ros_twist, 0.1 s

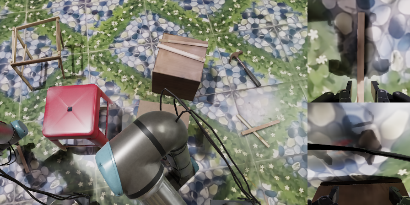R 317 -14 69, 57 -14 -81, 22 97 -1, 88. L 296 715 57, 0 1 -100, -55 84 0, 37. Camera 124 -25 1156, 36 2 -93, 3 -100 -1

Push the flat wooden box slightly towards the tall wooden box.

right_twist: {linear: {x: 0.033, y: -0.012, z: -0.043}, angular: {x: 0.00, y: 0.00, z: 0.00}}
right_gripper: {position: 0.088}
left_twist: {linear: {x: 0.000, y: 0.000, z: 0.000}, angular: {x: 0.00, y: 0.00, z: 0.00}}
left_gripper: {position: 0.037}
